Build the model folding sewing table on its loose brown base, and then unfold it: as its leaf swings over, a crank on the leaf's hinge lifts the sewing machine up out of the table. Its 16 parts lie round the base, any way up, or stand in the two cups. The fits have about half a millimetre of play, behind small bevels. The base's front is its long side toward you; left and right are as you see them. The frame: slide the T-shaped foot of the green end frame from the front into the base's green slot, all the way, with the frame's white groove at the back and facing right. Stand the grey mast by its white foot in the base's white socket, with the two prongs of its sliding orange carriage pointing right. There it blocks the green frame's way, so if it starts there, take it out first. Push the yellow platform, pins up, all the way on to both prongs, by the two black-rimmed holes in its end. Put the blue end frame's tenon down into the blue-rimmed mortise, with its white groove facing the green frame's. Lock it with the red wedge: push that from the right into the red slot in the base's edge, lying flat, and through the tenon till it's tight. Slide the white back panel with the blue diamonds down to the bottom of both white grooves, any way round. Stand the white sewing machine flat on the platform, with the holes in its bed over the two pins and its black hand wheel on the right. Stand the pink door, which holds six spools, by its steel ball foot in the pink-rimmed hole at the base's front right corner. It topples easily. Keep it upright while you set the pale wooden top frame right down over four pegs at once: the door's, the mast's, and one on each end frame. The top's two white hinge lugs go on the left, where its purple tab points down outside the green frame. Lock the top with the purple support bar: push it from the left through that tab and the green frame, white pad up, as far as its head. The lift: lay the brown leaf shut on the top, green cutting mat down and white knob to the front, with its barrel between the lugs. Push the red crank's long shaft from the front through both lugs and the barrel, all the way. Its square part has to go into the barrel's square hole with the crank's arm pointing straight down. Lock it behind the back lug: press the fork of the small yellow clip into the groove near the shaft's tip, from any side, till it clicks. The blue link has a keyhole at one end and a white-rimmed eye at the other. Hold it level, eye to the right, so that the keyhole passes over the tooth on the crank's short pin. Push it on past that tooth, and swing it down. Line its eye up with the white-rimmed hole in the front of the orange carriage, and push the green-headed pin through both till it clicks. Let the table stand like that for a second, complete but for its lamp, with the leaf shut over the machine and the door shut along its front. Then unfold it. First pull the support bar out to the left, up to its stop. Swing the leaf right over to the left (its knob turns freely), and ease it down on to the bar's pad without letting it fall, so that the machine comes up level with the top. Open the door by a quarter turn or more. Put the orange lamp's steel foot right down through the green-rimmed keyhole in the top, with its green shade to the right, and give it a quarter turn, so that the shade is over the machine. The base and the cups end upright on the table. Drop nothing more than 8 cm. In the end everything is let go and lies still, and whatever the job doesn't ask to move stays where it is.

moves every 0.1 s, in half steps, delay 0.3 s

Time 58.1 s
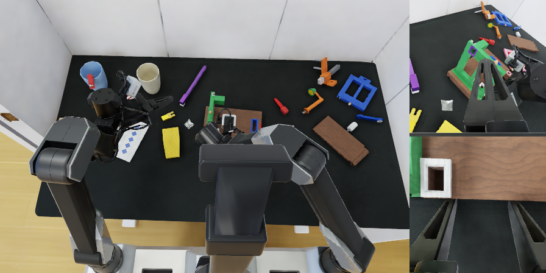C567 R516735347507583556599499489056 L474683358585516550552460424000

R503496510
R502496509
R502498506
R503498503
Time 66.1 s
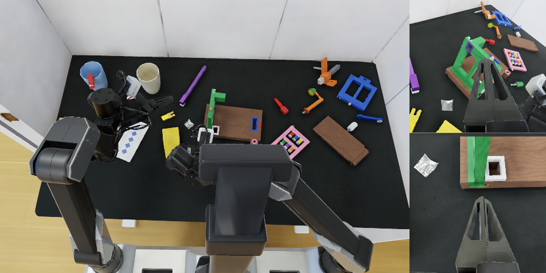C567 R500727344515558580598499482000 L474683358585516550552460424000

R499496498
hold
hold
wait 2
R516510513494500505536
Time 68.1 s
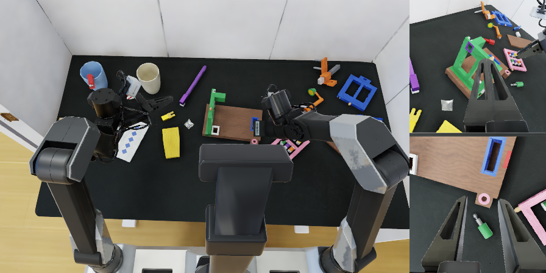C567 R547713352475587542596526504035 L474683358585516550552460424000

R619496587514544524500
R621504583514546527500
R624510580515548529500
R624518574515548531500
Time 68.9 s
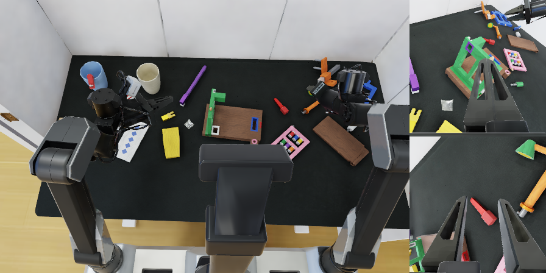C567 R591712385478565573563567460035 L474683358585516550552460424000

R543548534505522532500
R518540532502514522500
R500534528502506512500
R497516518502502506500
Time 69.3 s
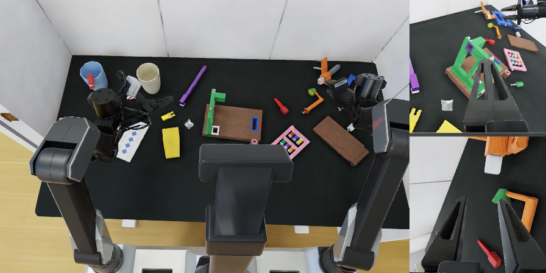C567 R605720393480555581531582452035 L474683358585516550552460424000

R499504508
hold
hold
hold
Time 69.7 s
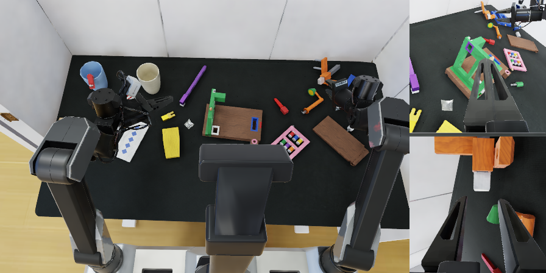C567 R606725397480554582525583451035 L474683358585516550552460424000

hold
hold
hold
hold
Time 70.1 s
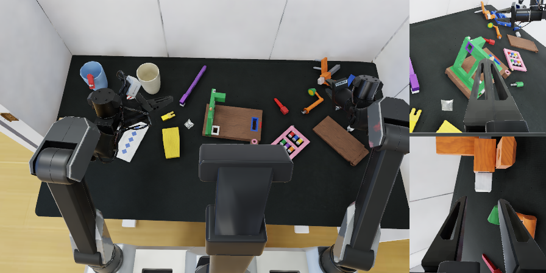C567 R606725397480554582525584452035 L474683358585516550552460424000

R499512514
R497522525
R496526521
R493524516
R493516516
R493514516
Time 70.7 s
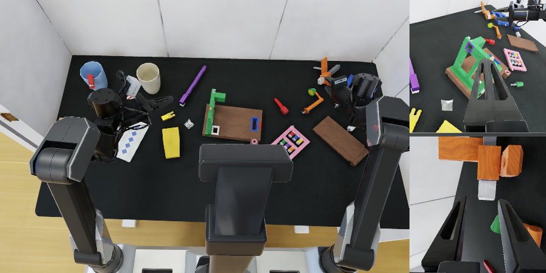C567 R606727401479553583525584453035 L474683358585516550552460424000

R494514512
R496514508
R496512508
R496512511
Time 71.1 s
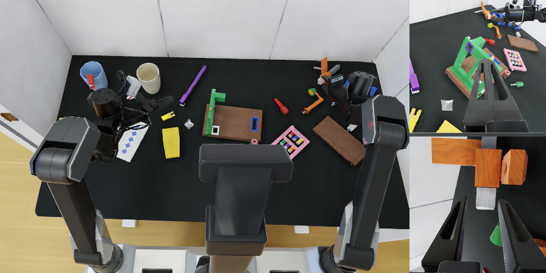C567 R605729404479552583526584453035 L474683358585516550552460424000

R495512509
R495510504
R497506500
R500504500
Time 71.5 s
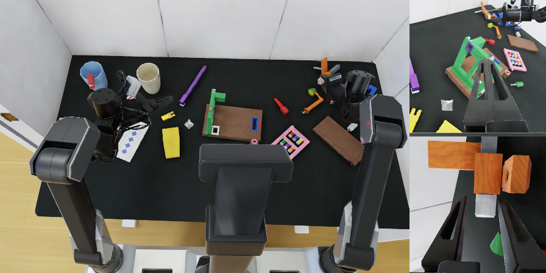C567 R604730406479552583525584453035 L474683358585516550552460424000

hold
R499504498
R500506497
R500504497
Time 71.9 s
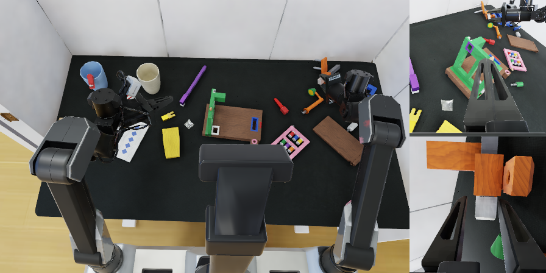C567 R604730407479552583526584453035 L474683358585516550552460424000

R499504498
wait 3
R500498500500500500465
R500498500500500500465
R500498500500498500480
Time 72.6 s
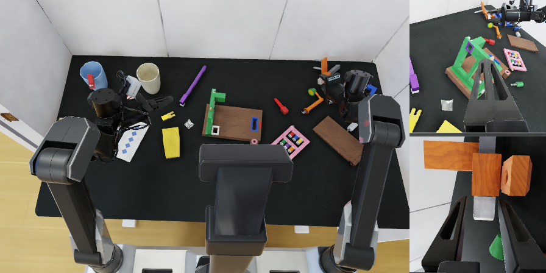C567 R604731406479553582525584452035 L474683358585516550552460424000

R500498500500498500481
R502500499500500500481
R502500499500500500481
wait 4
R501480502 L508496504502500506530
R504460502 L519492508504500512530
R490436500502496496490 L533474509509502518520
R474414503507490492490 L539462510512504521500
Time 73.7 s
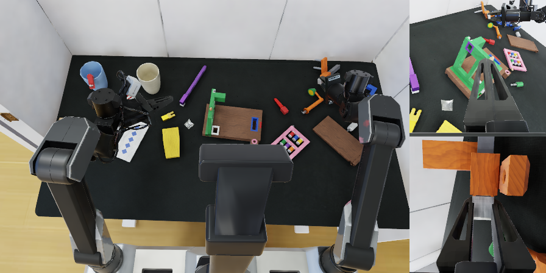C567 R604731406479555581525583450020 L474684359584519551554462425017

R438408499511470478490 L542444502514506524500
R404416493515454467490 L542434494515508529500
R382430482516448466490 L541426480518512532500
R382440475515446465490 L536424471519512533500
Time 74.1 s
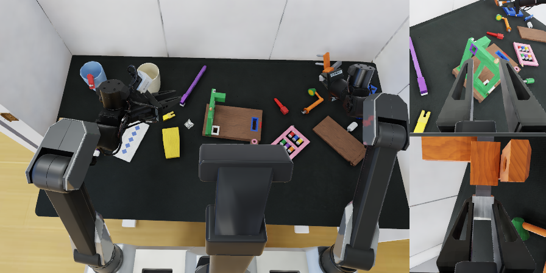C567 R600720405476556580537581454020 L480680361581529551558474422029

R383448466516444466490 L528430455520516538500
R386452464519444466490 L520434442520520541500
R392452459523444468490 L508442427521524545500
R393454453525444470490 L500446418522530549500
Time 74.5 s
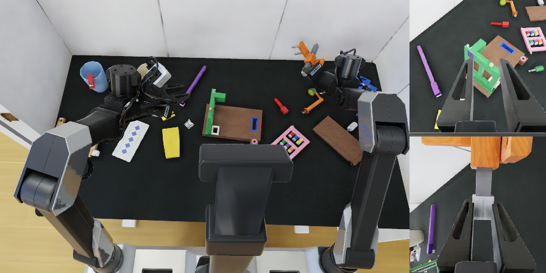C567 R574708399459557571573568488020 L486669354574547548553503415029

R398456446525446470490 L492460417519532546500
R399458442526444471490 L488470422518532542500
R404458439530444473490 L488490438513528536500
R410460436531446475490 L494500454513524528500
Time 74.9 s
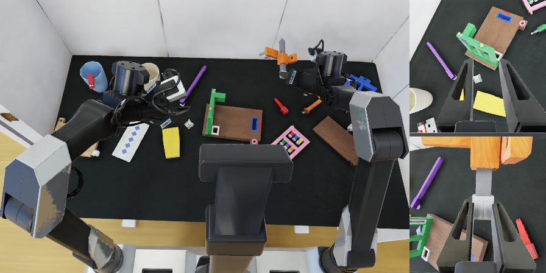C567 R554701389445557561583546531020 L485662339563566541528530409029

R415464430531444478490 L502512477508516519500
R418464427532444479490 L514522492503510510500
R424466425533446481490 L512518498501506504500
R426466421535444482490 L507512499
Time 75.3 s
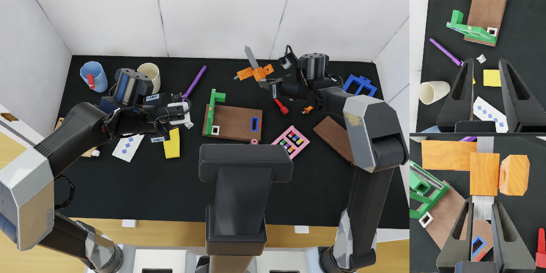C567 R538695378435557551571523566020 L483662331556573539510541409029

R432466419536444484490
R437466415537446485490
R445468416537448488490
R450468419534450491490
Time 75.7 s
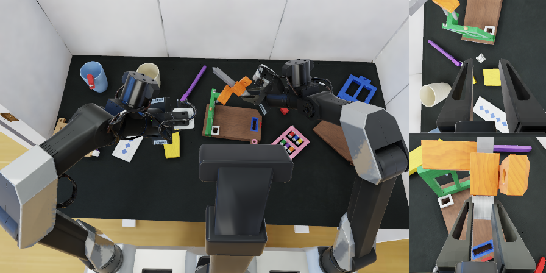C567 R524690363426557536540494591020 L484665331555574538507541409029

R462472431528458493490
R469474440525466496490
R480478457519476498490
R485480466514482499490
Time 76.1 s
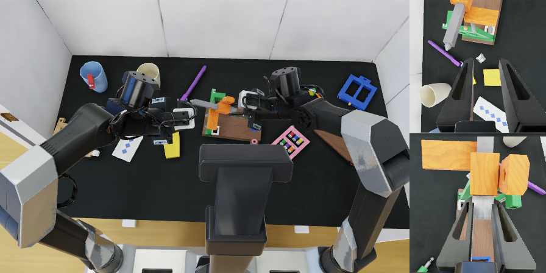C567 R514685347420556523505469595020 L485665331555574538507541409029

R492488483508490501490
R497492493
R499496498
R498494501
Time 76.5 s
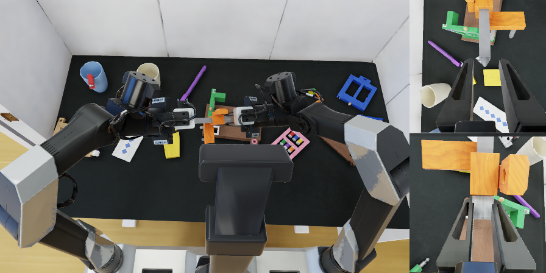C567 R511683341419556517492460591020 L485665331555574538507541409029

R498494501
R498494501
R500494500
R500496500
hold
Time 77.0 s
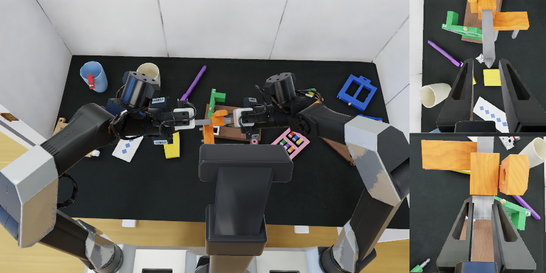C567 R511683340419555517492460591020 L485665331555574538507541409029

hold
hold
L510514502
L518526506499498498500
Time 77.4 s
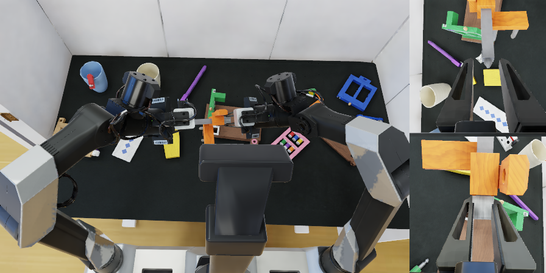C567 R511682341418555518492459591020 L485665331555574538507541409029

L515530503
L512526506
L511520507
L511520507
L508518507
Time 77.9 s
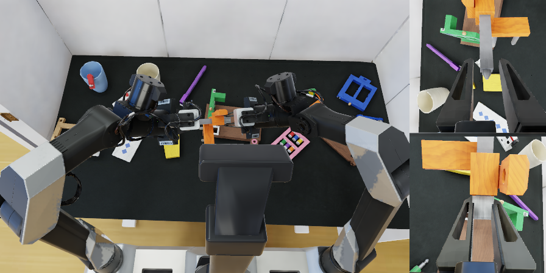C567 R511682340418555518492459591020 L488669333556573538507541409029

L507514505
L505514503
L507514505
L507514505
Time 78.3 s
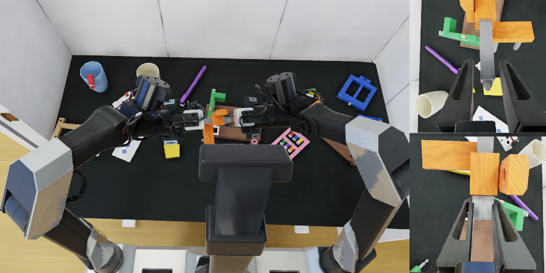C567 R511682340418555518492459591020 L490671334556574538507541409029

L503510503
L500506500
hold
hold
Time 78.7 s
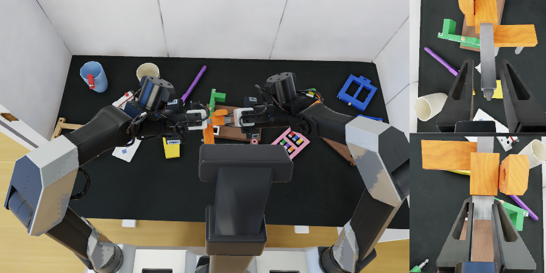C567 R511682340418555518492459591020 L491673335556574538507541409029

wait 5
L500500500500500500471
L500500500500500500471
L500500500500500500485
L500500500500500500486
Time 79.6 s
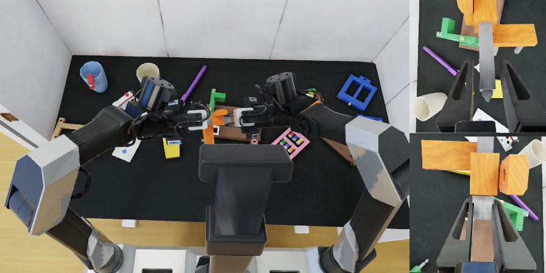C567 R511682341418555518492459591020 L491673335556574538507541409015

L500500500500500500486
L500500500500500500486
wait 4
R500500500500500500515
R500500500500500500515
R500500500500500500512
hold
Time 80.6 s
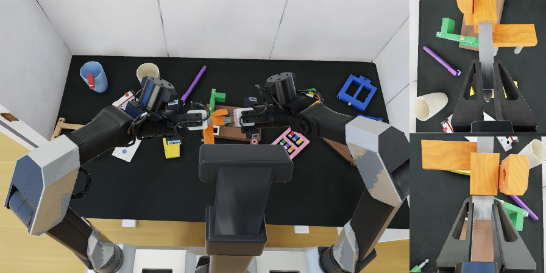C567 R511682341418555518492459591022 L491673335556574538507541409014

hold
hold
hold
hold
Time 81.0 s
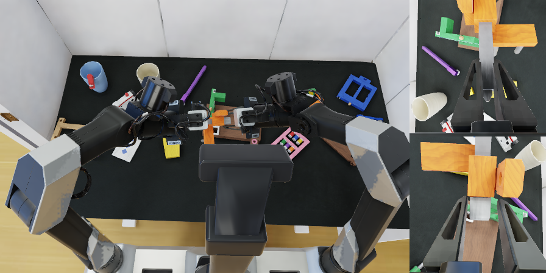C567 R511682340418555517491459591034 L491674335555574537507540409014

hold
R522488498
R542476494
R547468495
R542472497
R523486500
R510496502
hold
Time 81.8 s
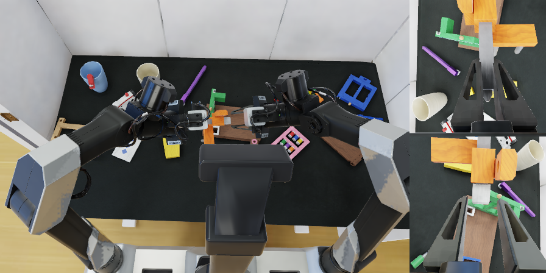C567 R518677338418555517491459591034 L491674335556574537507540409014

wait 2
L498502501492492496490
L497506503484484493490
L495504507477474490490
L492502512473466489490
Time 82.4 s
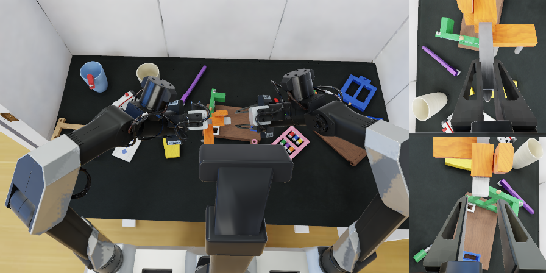C567 R519677339418555517492459591034 L491674334555575537512536408014

L489498514470458488490
L484498513466452486490
L483498511464452488490
L485498510464452488490
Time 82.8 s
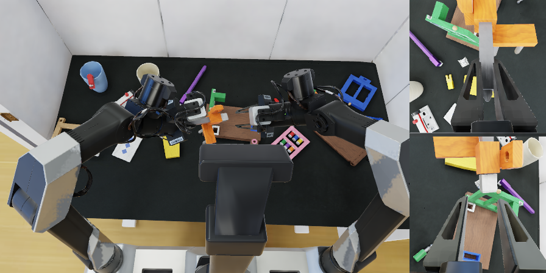C567 R519677339418555517492459591034 L489674335552578534540513409014

L493502503463452489490
L497506497460454489490
L506512488457458488490
L513516482456460487490
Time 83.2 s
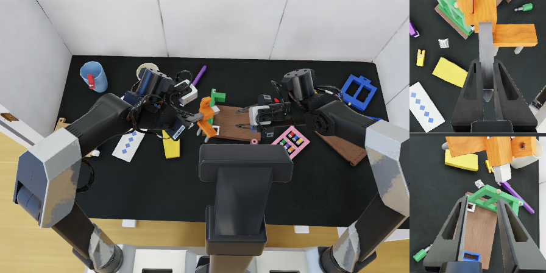C567 R519677339418555517492459591034 L486674336548582530570485430014

L526524471453464486490
L535530464449468487490
L543538455444474488490
L549542450444478488490
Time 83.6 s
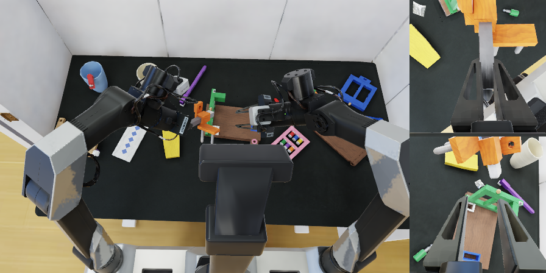C567 R519677339418555517492459591034 L488677332549585519583461460014

L551546446443480490490
L550548444440480492490
L544548452441478494490
L539548459442476495490
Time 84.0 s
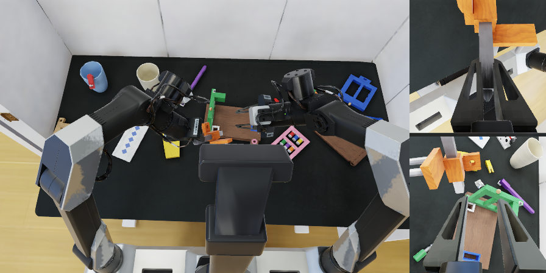C567 R519677339418555517492459591034 L498683322556583495583444496014

R489510493490506498500 L525542480445470498490
R480520488482510494500 L513536500447464501490
R470532478472516491500 L499530527454456506490
R464542475464520490500 L488526543459452510490
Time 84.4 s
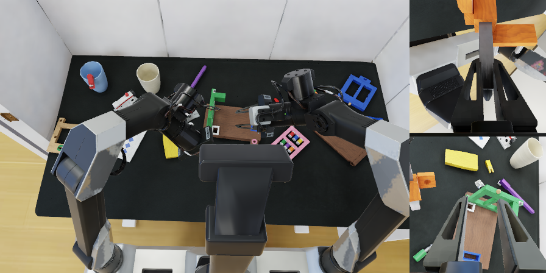C567 R519677339419555518494461592034 L506690313563573473577447536014

R466542468462522487500 L480516555465448510490
R470542465462526485500 L472510561466448512490
R470534465470524488500 L470506555469452512490
R470532470476518489500 L472504551470454511490
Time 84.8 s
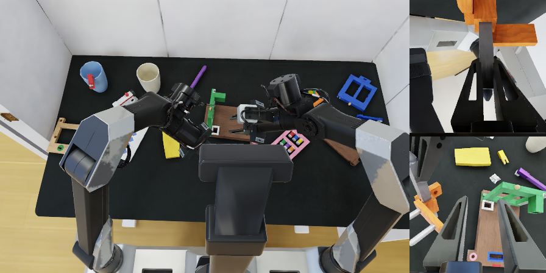C567 R514684335426565516507484598034 L504694320568568474560469574014

R472530481487510493500 L478506536473462509490
R472530494495504497500 L485506525477470506490
R482518499 L493504513481480502490
R493508498 L498502510486486501490
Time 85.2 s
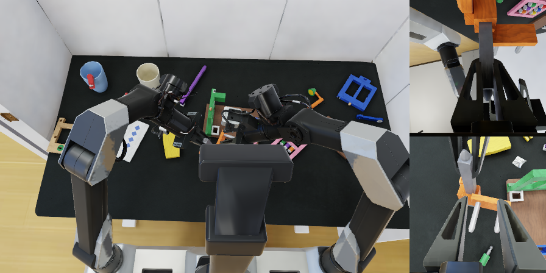C567 R509690330433573514521500598034 L499695329570569482533492594014

L499502506491494502490
hold
hold
hold
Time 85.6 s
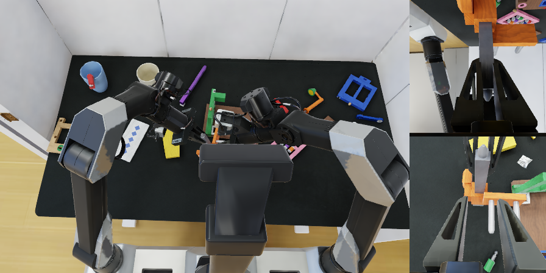C567 R507693330433573514521501598034 L498695331570569482523502597014

hold
hold
hold
hold
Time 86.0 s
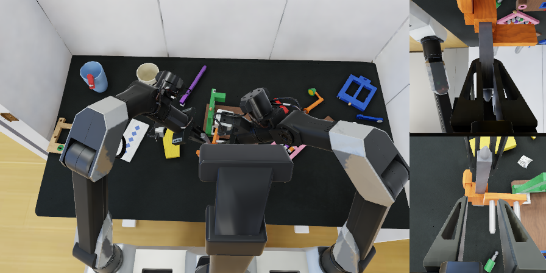C567 R506693330433573514522501598034 L498696332570569482523503597014

hold
R488514502498502501500
R480526504497502503500
R480528501
R484528500
R484520503
R487516503
R488516502
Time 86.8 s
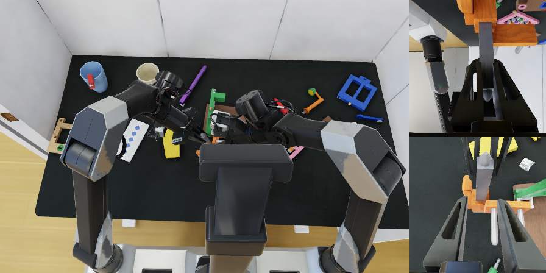C567 R503697331432572514522502597034 L498696332570569482523503597014

R490512503
R490512503
R490512503
R488510502
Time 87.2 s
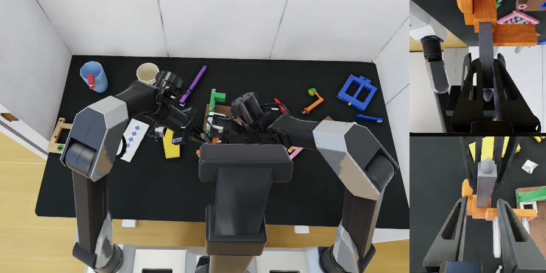C567 R501699331432572514522503597034 L498696332570569482523503597014

R493506501
R497502503
hold
hold
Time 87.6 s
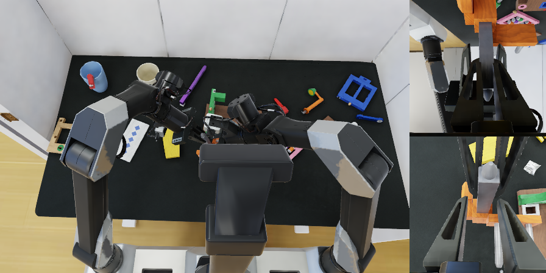C567 R500701331433573513522503597034 L498696332570569482523503597014

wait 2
R500502500500500500467
R500502500500500500467
R500500500500500500481
R500500500500500500488
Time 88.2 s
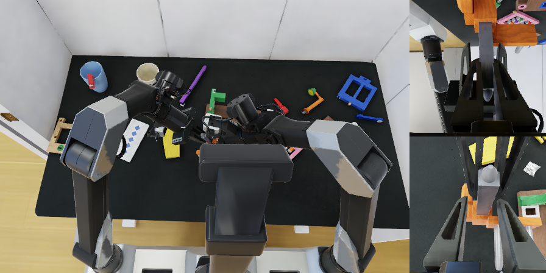C567 R499701331432572514522503597019 L498696332570569482523503597014

R500502500500500500488
R500502500500500500487
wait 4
L500500500500500500514
L500500500500500500514
L499500498500500500511
hold
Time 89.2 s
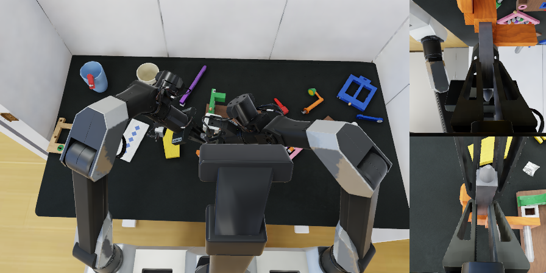C567 R499701331433572514523502597014 L498696331570569481523503597016

R500496500
R500496500
R500496500
hold
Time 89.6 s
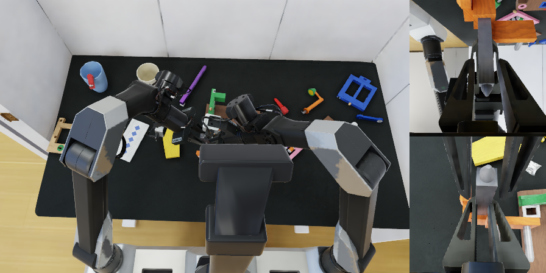C567 R499701331433573514522502597014 L498696332570569482523503597027

hold
L483486504
L466468509
L464462513
L470464514
L483480508
